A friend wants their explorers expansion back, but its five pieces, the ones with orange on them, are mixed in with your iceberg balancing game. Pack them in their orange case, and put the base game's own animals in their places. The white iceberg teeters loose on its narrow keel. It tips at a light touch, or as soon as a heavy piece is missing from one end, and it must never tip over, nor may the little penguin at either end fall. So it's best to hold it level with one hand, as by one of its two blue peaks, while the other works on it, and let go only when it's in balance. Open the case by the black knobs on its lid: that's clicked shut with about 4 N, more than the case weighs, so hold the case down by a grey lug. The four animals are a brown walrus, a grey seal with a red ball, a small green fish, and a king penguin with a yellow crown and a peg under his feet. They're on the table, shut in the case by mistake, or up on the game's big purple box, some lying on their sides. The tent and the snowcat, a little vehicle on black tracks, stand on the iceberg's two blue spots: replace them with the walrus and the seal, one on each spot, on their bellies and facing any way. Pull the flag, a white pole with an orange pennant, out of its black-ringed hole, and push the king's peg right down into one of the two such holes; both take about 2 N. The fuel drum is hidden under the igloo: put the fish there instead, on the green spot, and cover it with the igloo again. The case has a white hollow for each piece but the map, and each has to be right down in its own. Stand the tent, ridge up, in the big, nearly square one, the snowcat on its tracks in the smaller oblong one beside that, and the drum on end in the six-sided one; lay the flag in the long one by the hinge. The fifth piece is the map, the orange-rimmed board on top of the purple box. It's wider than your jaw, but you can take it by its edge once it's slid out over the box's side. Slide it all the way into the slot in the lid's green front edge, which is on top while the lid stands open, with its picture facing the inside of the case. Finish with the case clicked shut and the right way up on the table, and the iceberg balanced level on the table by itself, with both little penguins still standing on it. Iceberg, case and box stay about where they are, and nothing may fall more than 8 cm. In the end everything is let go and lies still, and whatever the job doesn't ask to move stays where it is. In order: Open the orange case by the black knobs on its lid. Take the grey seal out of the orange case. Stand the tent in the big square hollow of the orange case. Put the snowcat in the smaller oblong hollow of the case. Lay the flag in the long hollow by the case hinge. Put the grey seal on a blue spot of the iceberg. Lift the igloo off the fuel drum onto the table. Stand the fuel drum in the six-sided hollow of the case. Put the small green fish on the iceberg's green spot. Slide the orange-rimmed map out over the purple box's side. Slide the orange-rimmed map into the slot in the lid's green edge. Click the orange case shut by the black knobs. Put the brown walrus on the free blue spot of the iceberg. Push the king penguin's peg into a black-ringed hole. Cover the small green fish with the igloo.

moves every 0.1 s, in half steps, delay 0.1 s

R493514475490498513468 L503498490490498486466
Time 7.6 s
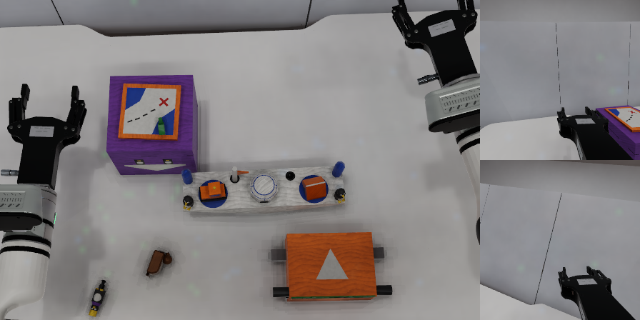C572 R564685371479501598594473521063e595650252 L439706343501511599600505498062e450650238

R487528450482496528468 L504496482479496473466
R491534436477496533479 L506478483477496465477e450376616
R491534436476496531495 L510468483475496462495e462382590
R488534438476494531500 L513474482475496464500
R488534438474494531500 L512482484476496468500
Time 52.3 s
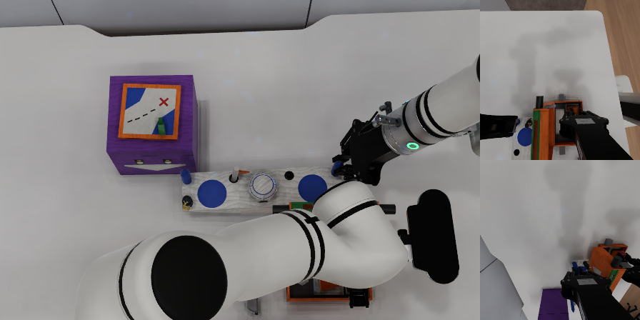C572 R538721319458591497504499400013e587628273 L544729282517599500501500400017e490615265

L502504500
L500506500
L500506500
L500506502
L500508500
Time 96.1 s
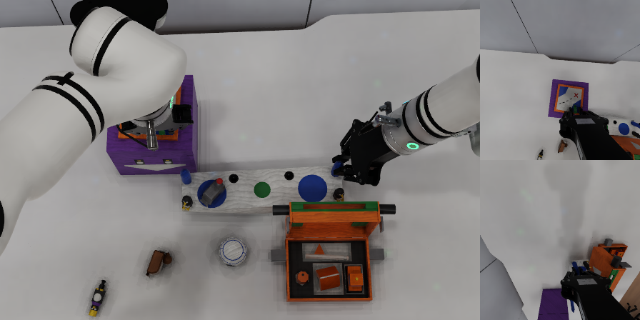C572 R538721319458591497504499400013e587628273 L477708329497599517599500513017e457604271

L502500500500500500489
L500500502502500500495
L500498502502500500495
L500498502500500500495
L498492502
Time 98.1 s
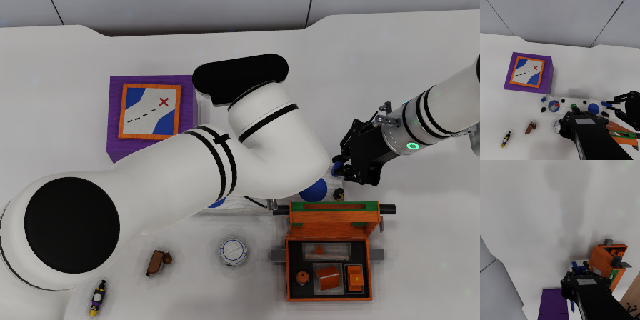C572 R538721319458591497504499400013e587628273 L510714313498599516599499514007e474604271

L506528501e519514495
L500528500e515514496
L502522500
L502518500
L501518496
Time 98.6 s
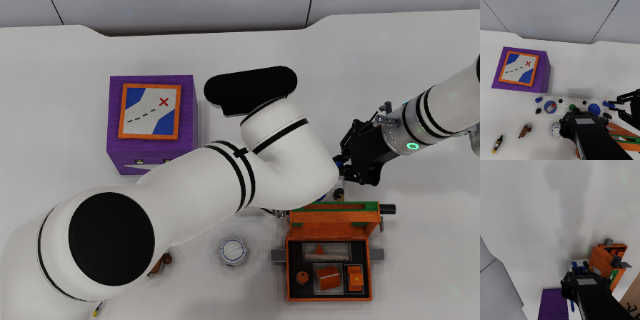C572 R538721319458591497504499400013e587628273 L512720313498599517599499514007e479608270

L500516498
L500516500
L500516500
L500512500
L500506498
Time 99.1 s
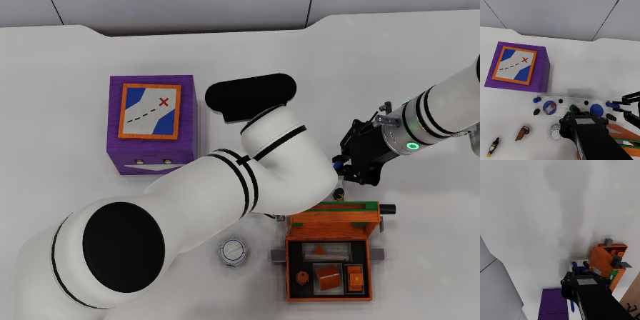C572 R538721319458591497504499400013e587628273 L512723313498599517599499514007e480611269

hold
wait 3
L498502502498502500495
L498504502
L500508500
L503510496
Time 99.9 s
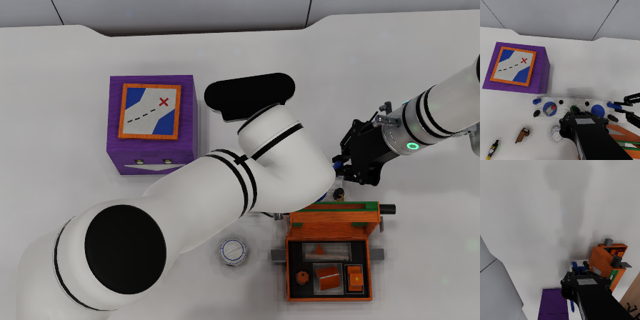C572 R538721319458591497504499400013e587628273 L512724313498599517599499513006e480612269

L501508496
L500506498
L502504500500500500514
L502502500500500500512
L502500500500500500509
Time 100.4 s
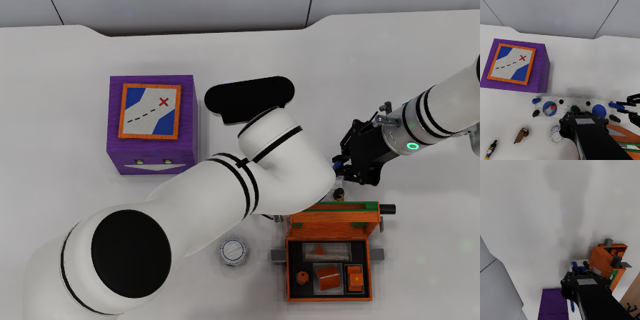C572 R538721319458591497504499400013e587628273 L512726313498599516599500513012e481613268

hold
hold
hold
L502490498
L500482498
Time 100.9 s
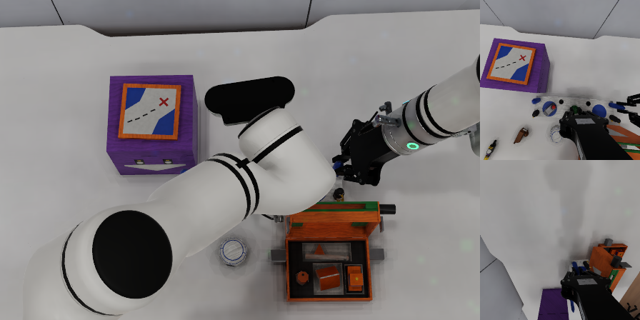C572 R538721319458591497504499400013e587628273 L512726313498599516599499514017e480612269

L495444505502502500500
L488410511
L469400536512506502537
L453408550518508500537
L444436555518508502525
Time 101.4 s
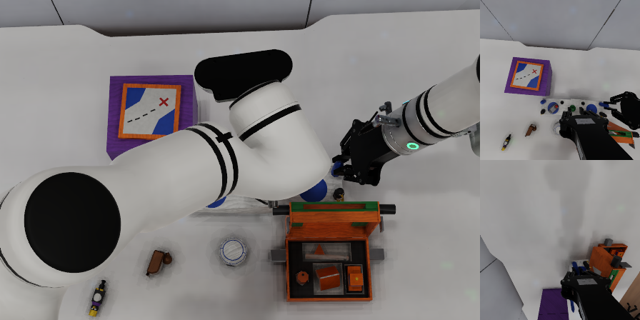C572 R538721319458591497504499400013e587628273 L508709316499598520599499511038e473600272

L446456553516506502507
L454470544512506500500
L447484545512506500500
L445494551512506502500e470492498
L441500550512506502500e474496496
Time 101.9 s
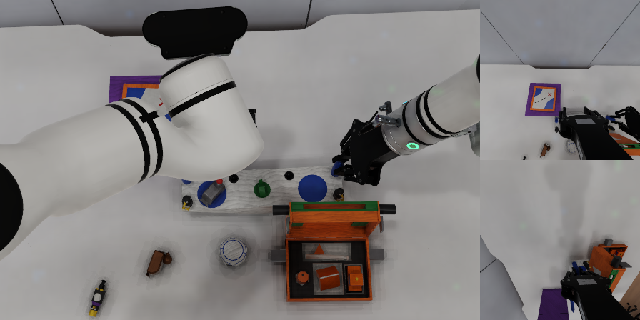C572 R538721319458591497504499400013e587628273 L496700329500594533600499504054e462591272

L463498533508502499500
L461504531508502501500
L456506542510504501500
L443508549512502502500
L461506531508500499500
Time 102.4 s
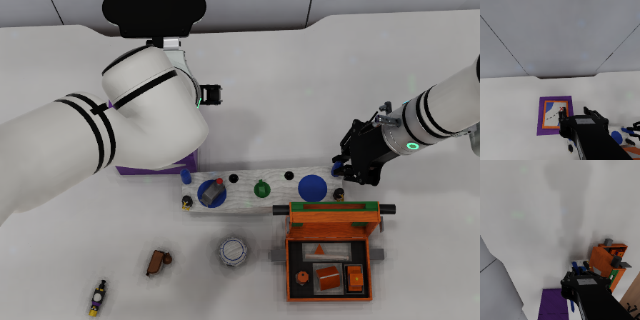C572 R538721319458591497504499400013e587628273 L485700339501591541600499500054e457592271

L471512522506502499500
L472512526506504501500
L470514524506502501500
L479514517
L484512514504502501500
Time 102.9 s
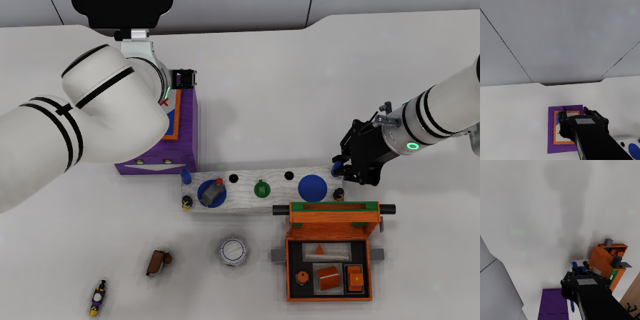C572 R538721319458591497504499400013e587628273 L478702346501589546600500497054e453596270

L486508510
L489508509
L487506508502500500500
L489506509
L489508509504502501500
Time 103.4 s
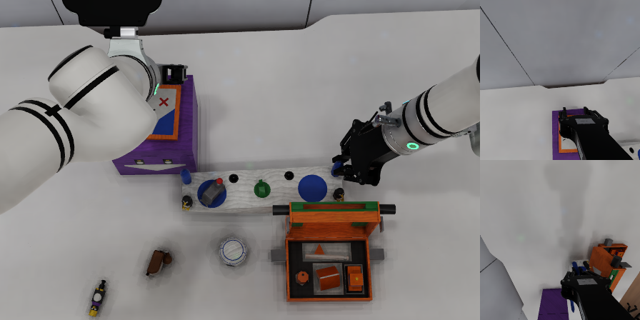C572 R538721319458591497504499400013e587628273 L475704349502587548600500496054e452599270

L491506507
L496504499
hold
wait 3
L498508500
L498514500
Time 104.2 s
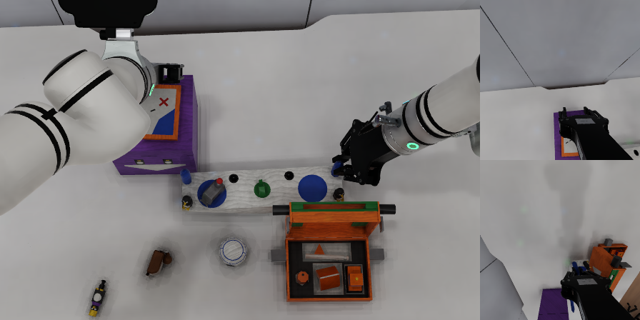C572 R538721319458591497504499400013e587628273 L474705350502587550600500496054e452600270

L499518496
L499516494
L500510488500504500500
L503506480498508500500
L503502476498514500500
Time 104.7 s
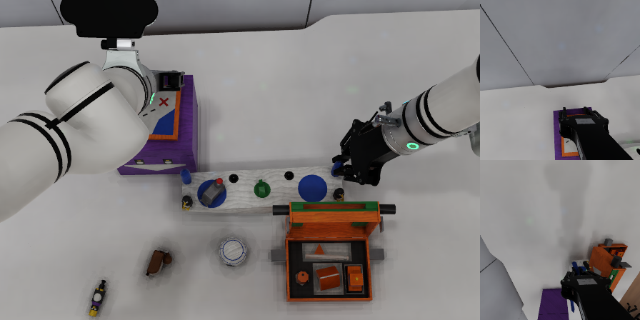C572 R538721319458591497504499400013e587628273 L474708348503587550600500494054e451601270

L503500478500518500500
L501502476500520500500
L499502476500522500500
L498500486500512498500
L500500488500508498500
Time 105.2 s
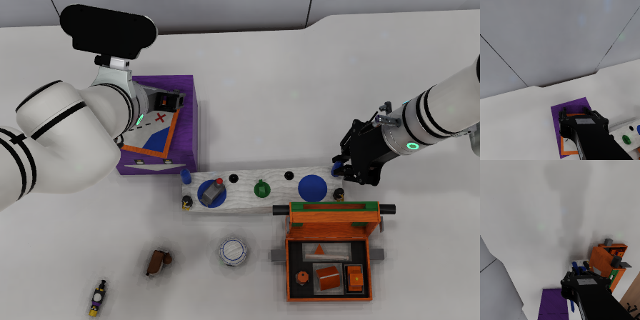C572 R538721319458591497504499400013e587628273 L475708343511587548597500477054e445599268

L504500486500512500500
L502500484500512500500
L500500484500510498500
L500500484500512500500
L500500484498512500500
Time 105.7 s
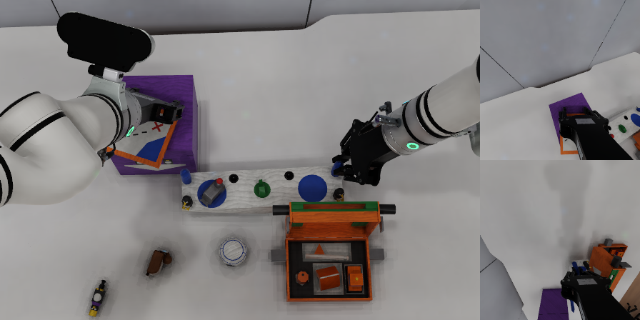C572 R538721319458591497504499400013e587628273 L475708339516587547594501467054e441599266

L501500490498508498500
L499502496
hold
hold
hold
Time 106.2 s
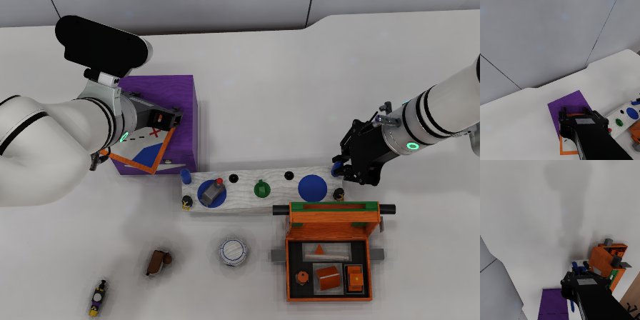C572 R538721319458591497504499400013e587628273 L475708338519587546593500463054e438599265

hold
L500492502
L501482504
L500468502508496503500
L505470497508496503500
L510460487513504508500
L502480468517498506500
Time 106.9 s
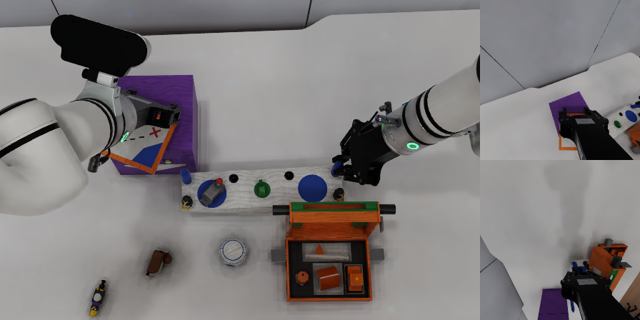C572 R538721319458591497504499400013e587628273 L475703337516586549595501467054e438595265

L499482478521498507500
L493488465529490506500
L492486456536488503470
L496500437535488497470
L492500442536488491480
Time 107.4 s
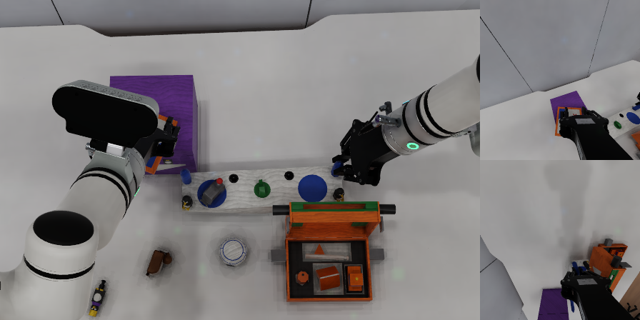C572 R538721319458591497504499400013e587628273 L475699328509572569596511476036e426609254

L490498442534488485500
L491502462514464454500
L496506481495442421500
L500498500492436410500
L503502496490438410500
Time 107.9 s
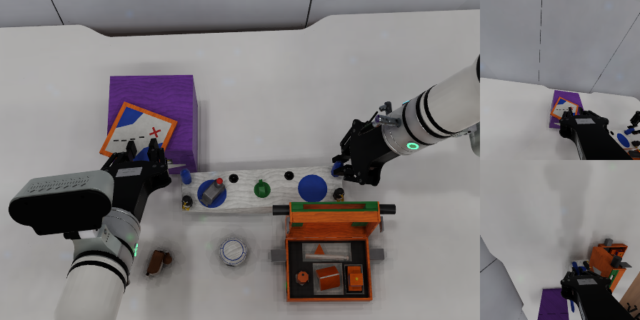C572 R538721319458591497504499400013e587628273 L473698320508557582596472509025e421631234

L501504496490438410500
L500502498490436408500e531562423
L495502477508460439500e540564382
L490502456526480469500
L484514451529488482500
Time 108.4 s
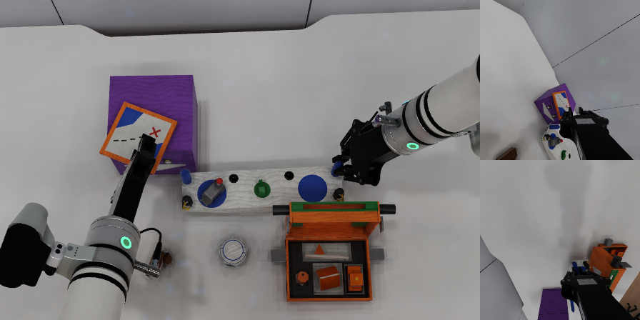C572 R538721319458591497504499400013e587628273 L473697318509550586544420542025e427645213

L485518462529490482500
L487524478527490479500
L490534485526490475500e525512495
L495540493526492475500
L506530503529498478500e489512569
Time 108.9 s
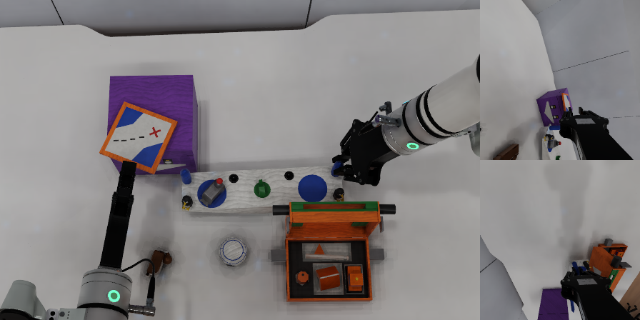C572 R538721319458591497504499400013e587628273 L468702312505529595521406528025e442653191

L513512512526502483500e505516567
L515502510514504498500
L509502507509500495500
L503508506510496489500
L503510508510496489500
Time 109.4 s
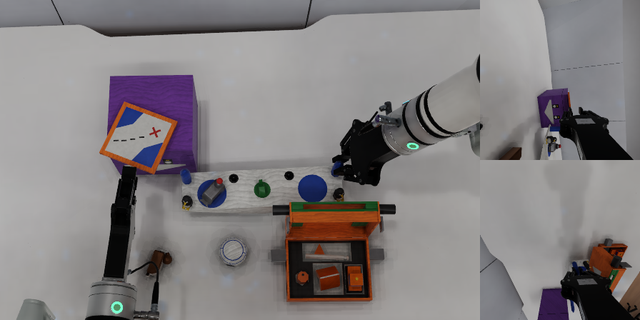C572 R538721319458591497504499400013e587628273 L468707313505514599508401514025e443655202

L505508509510498489500
L505508509510498489500
L505506507507498495500
L508500503
L506496501e496498512
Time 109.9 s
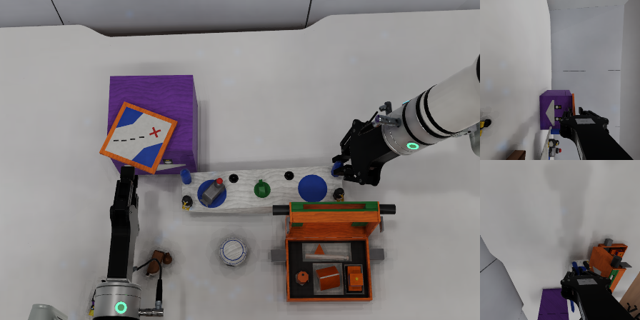C572 R538721319458591497504499400013e587628273 L467709315503507600500400507025e449658209

L504498503e494498511
L503496505
L504498503
hold
hold
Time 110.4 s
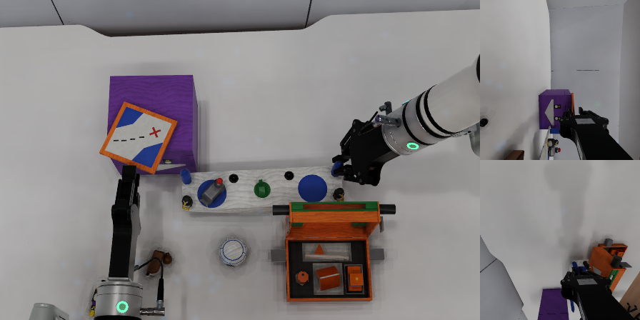C572 R538721319458591497504499400013e587628273 L468709315503507600500400507025e449658210

hold
hold
hold
hold
L499500506
L500500512
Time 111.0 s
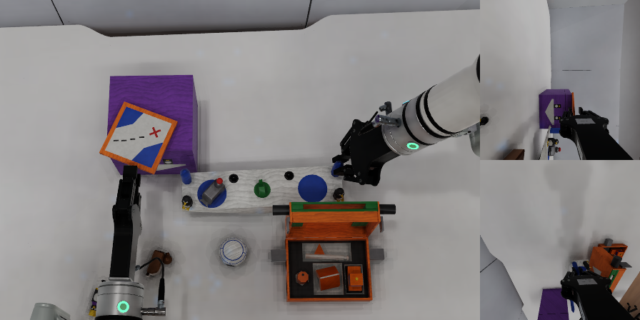C572 R538721319458591497504499400013e587628273 L468709315503507600500400507025e449658210

L502498516
L502500516
L502502516
L502502516
L503500510
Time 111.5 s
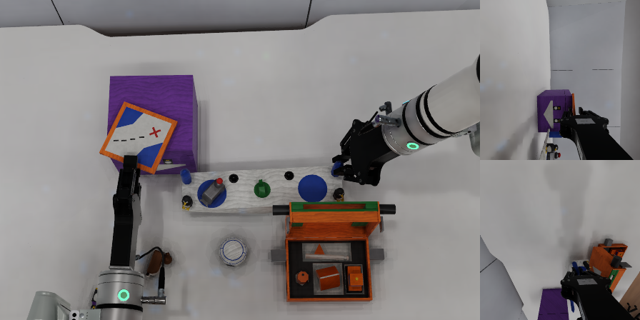C572 R538721319458591497504499400013e587628273 L468709319503507600500400507025e450658213

L501500506e494498515
L499502506e496496516
L501498506500502500476
L500500502500500500476
L500502500500500500487
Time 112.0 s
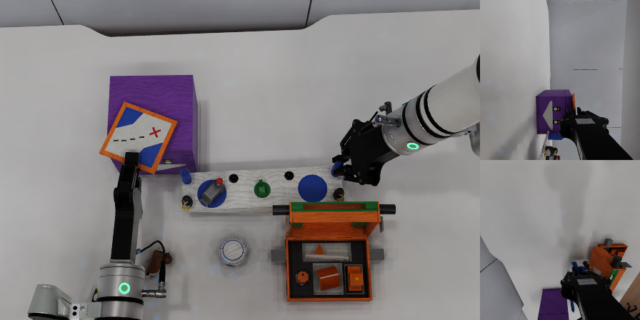C572 R538721319458591497504499400013e587628273 L468708320503507600500400507009e449658216

hold
hold
hold
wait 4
L500494500
L500484500
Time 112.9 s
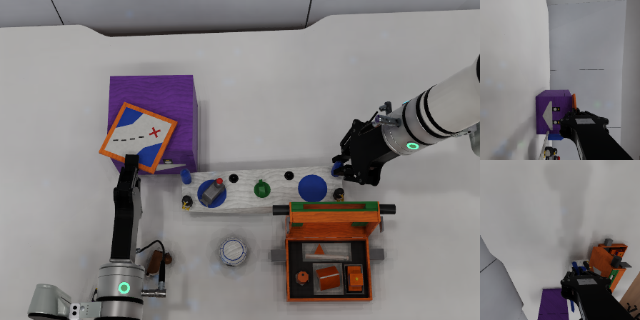C572 R538721319458591497504499400013e587628273 L468708320503507600500400507005e448657215

L504460499497502504497
L505436497495504505497
L519446493488512511497
L528472490481516518497e436468477
L536482489477518519497e447470487
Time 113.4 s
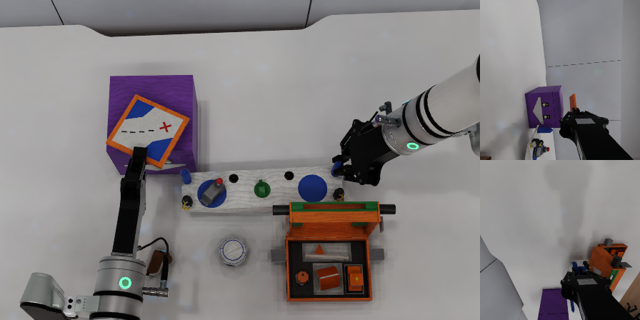C572 R538721319458591497504499400013e587628273 L473699320509515598510401514005e438653209

L540482489477520517497
L542478490476518515497
L540480489476518517497
L544478490474518513497
L542480492474516515497
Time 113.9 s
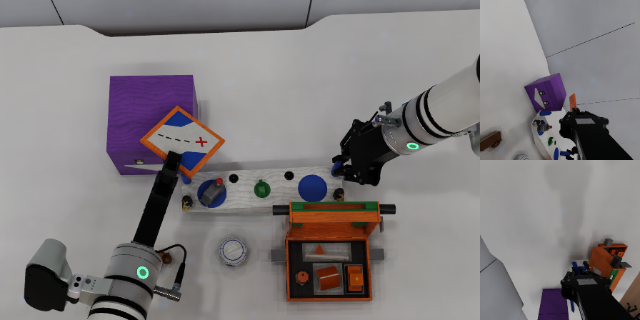C572 R538721319458591497504499400013e587628273 L484696316522539589532410531005e428646211

L548478490472518512497
L552478491472520510497
L549476493472522510497
L550476491472522512497
L549472493472522512497e518414601
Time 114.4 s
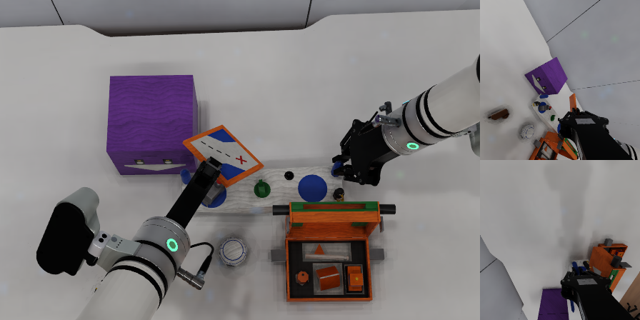C572 R538721319458591497504499400013e587628273 L497693312531563571547425547005e422630237

L553472493472522510497e528412591
L551472495472520510497
L551472495474522511497
L553472495473522506497
L551474493471522502497
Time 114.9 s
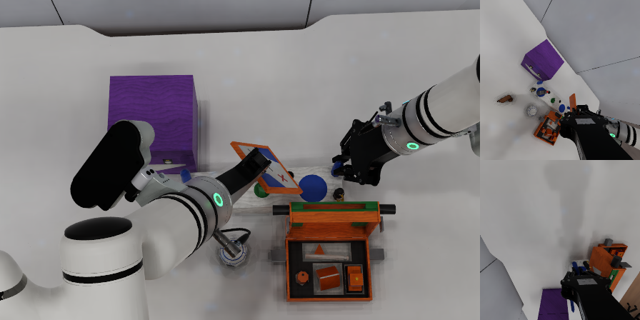C572 R538721319458591497504499400013e587628273 L511688308537582544563443553005e430608258

L554474491472520498497
L558474490472520496497
L560474488471522494497
L559476484471522494497
L534486486502552502497
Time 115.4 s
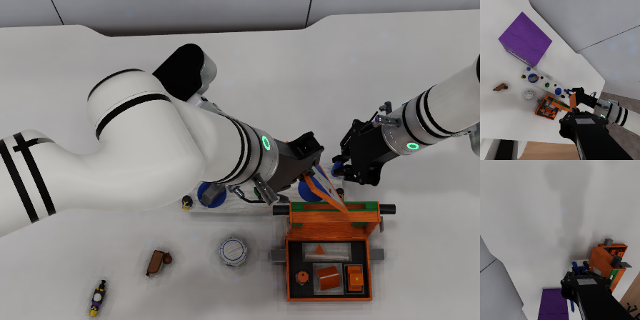C572 R538721319458591497504499400013e587628273 L525683306544588514574455550005e441599266

L511494491535586507497
L496500497549596509497
L494502499549594509497e496494499
L497502495549594511497e498490500
L496500499549594511497
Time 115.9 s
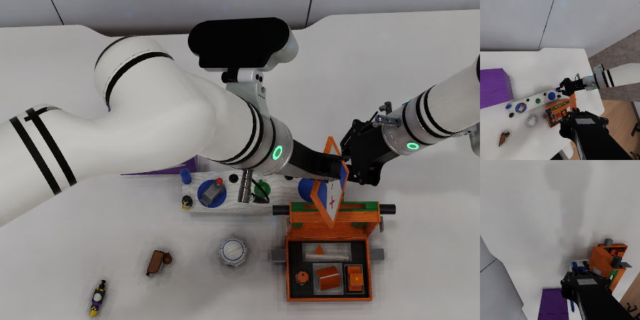C572 R538721319458591497504499400013e587628273 L528682305546588508585458467005e445601268

L498498498549596509497
L496500497549594509497
L494502497549594511497
L497502495549596511497e502496500
L513506492518562502497e525504509
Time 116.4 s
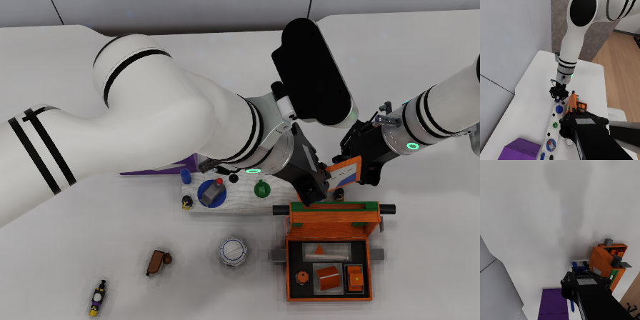C572 R538721319458591497504499400013e587628273 L528681305546588508522498402005e445603268

L530506490488528496497
L525516491486510496497
L511524491494504499497
L499528494
L496524497
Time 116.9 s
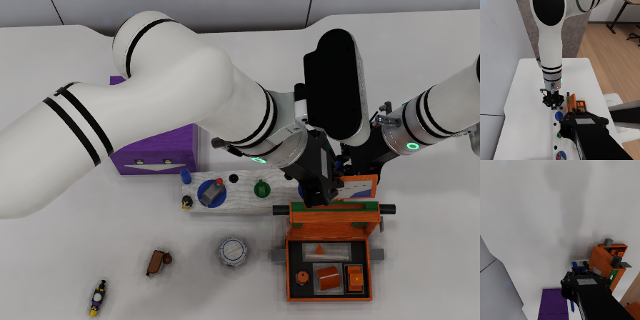C572 R538721319458591497504499400013e587628273 L532685304549587498501498400005e452606270

L496520497
L496516497
L496516497
L498516498
L496516497
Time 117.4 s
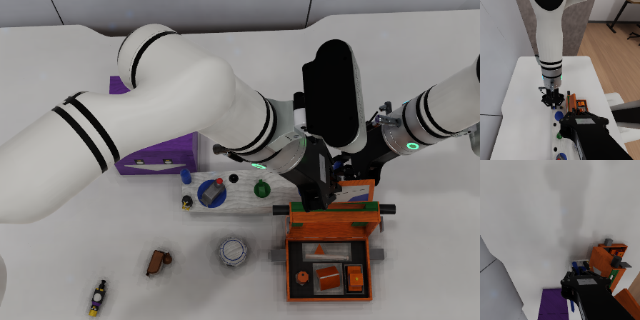C572 R538721319458591497504499400013e587628273 L532689304548587498501497400005e453608269

L496510497
L496506499
L496502499
L496500497
L496500497
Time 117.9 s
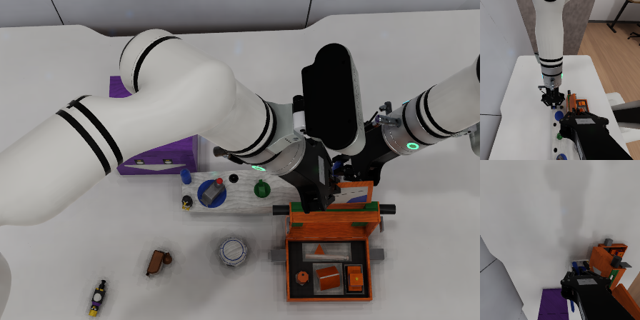C572 R538721319458591497504499400013e587628273 L532691304548587498501497400005e453609269

hold
hold
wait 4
L502504500
L502510500498500498497
L502512500
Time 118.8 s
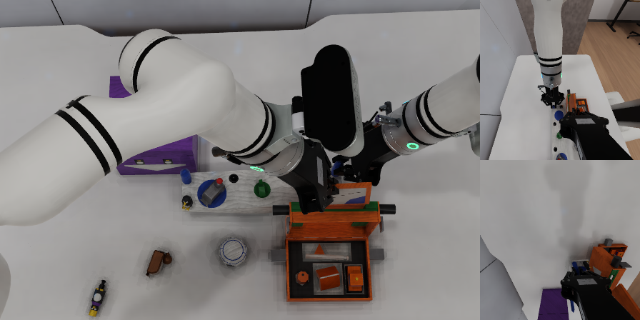C572 R538721319458591497504499400013e587628273 L532692303548588498500497400005e453610269

L500510500
L502508498
L502508500
L502506500
hold
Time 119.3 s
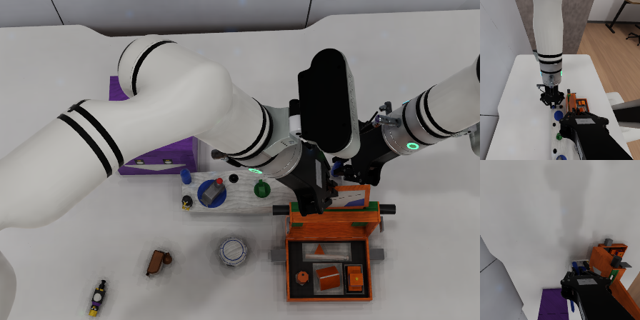C572 R538721319458591497504499400013e587628273 L532694303549587497500497400005e454611269

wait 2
L500502500499500504497
L496504501499500508497
L500502500499500510497
L504502501500500512497
L506502499500502512497
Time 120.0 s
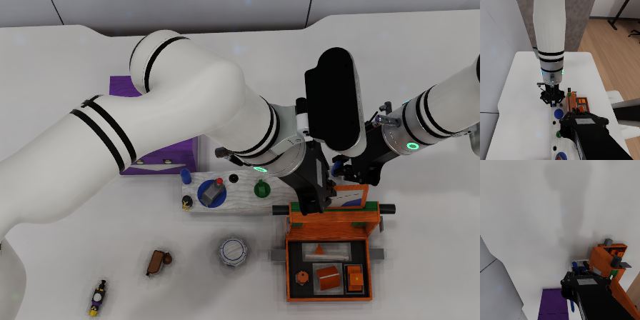C572 R538721319458591497504499400013e587628273 L532695304545589497501496400005e457610270

L504504499501502510497
L504504501501500510497
L504506501499500510497
L504504501499502508497
L502504498501502508497
